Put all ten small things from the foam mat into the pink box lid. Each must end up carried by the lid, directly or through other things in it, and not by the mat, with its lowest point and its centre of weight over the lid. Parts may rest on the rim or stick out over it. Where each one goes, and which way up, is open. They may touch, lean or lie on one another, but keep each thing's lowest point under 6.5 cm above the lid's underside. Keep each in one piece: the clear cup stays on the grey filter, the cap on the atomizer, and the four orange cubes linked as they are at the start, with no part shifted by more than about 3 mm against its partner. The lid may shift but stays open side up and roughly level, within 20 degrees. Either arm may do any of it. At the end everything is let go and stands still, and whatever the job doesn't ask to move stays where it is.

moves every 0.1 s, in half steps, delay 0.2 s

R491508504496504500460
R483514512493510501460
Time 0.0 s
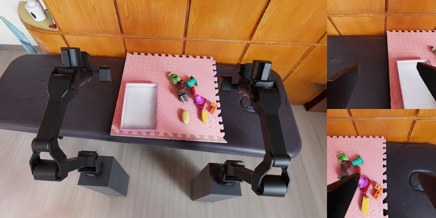C560 R584662376503564577600499497087 L431659385504563578600500495085

R456534529493504501472
R434552543496498500493
R411572556495492497509
R401580564494488499500
R395584566492488498500
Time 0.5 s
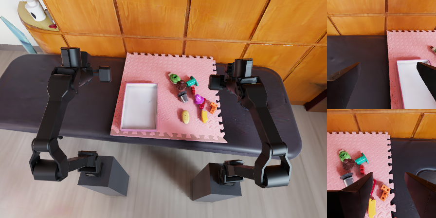C560 R574670382504568573600498496044 L431659385504563578600500495085

R394582568492488498500
R400580566489490495500
R402576565487492494500
R418566553486496493500
R431558544485498495500
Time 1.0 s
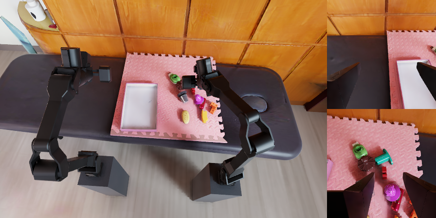C560 R548692399499574568600495506041 L431659385504563578600500495085

R453542532487500494500
R470536525489502495500
R485516512495502497500
R496506504
hold
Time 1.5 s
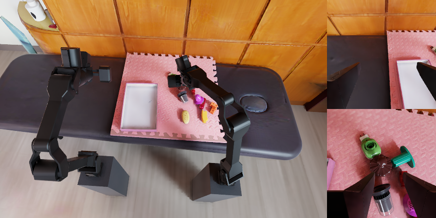C560 R535704407503581559599491508041 L431659385504563578600500495085

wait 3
R495516511500498500500
R489534521
R491548531
R495554536
R499548533
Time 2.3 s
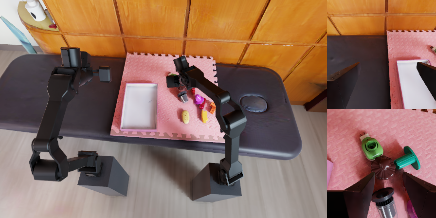C560 R533709410503581559599491508041 L431659385504563578600500495085

R502540528
R501528521
R499522515
R499510506
hold
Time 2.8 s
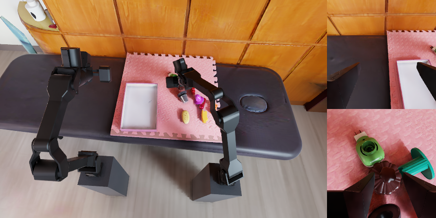C560 R534719417503581558599491507041 L431659385504563578600500495085

hold
hold
R499502502500500500468
R501502503500500500468
R500500500500500500480
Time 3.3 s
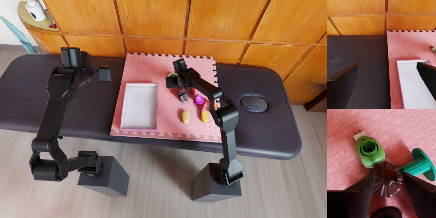C560 R533720418503581558599491508035 L431659385504563578600500495085

R500502500500500500489
R500502500500500500490
R500500500500500500490
R496484500
R492466498500496500490
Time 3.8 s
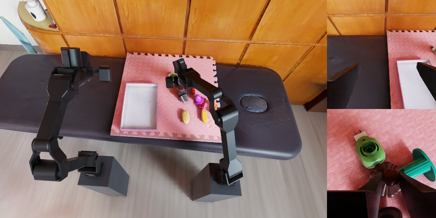C560 R533720418503581559599491508020 L431659385504563578600500495085

R465452494500482500490
R437444488500468500490
R403444483500452500490
R386448478498444499490
R381462478501440498490
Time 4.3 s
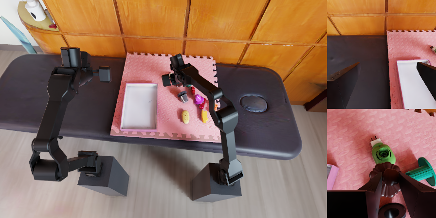C560 R525711416494581558597491523020 L431659385504563578600500495085

R382476477501442498490
R395498481503448499490
R406512482502454501490
R434536489502468501490
R454550493502480501490
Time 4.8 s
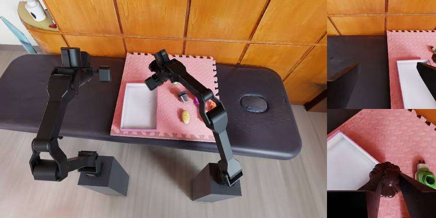C560 R496705411469581549575490565020 L431659385504563578600500495085

R479554498500490500490
R489550499
R496536498
R500526500
R499514502
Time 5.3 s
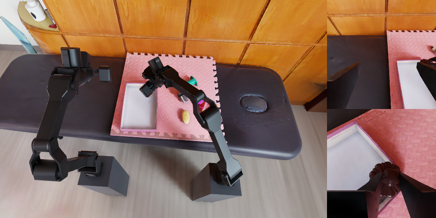C560 R488716410462581544566490575020 L431659385504563578600500495085

R497504501
hold
hold
hold
R500500500500500500522
R501502498500500500522
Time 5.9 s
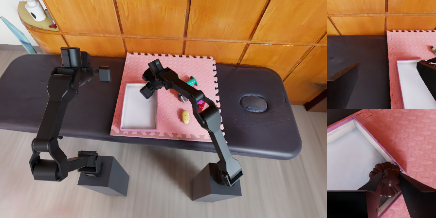C560 R488719410462581544566490575020 L431659385504563578600500495085

R501484498500500500517
R501466498
R525444504498502499500
R549434509497506501500
R592462526496514500500
